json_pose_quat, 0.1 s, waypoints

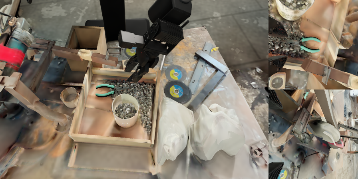R 274 -329 243, 79 23 -56, 28 -96 2, 108. L 475 104 107, 8 -49 -87, -99 -15 -1, 45. Camera 861 120 747, -45 1 -89, 1 100 0
{"right": {"position": [0.274, -0.329, 0.243], "rotation": [0.060, -0.874, -0.130, -0.463], "gripper": 0.108}, "left": {"position": [0.475, 0.104, 0.107], "rotation": [0.164, 0.731, -0.633, 0.195], "gripper": 0.045}}

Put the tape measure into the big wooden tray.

{"left": {"position": [0.385, 0.137, 0.115], "rotation": [0.125, 0.842, -0.474, 0.224], "gripper": 0.074}}
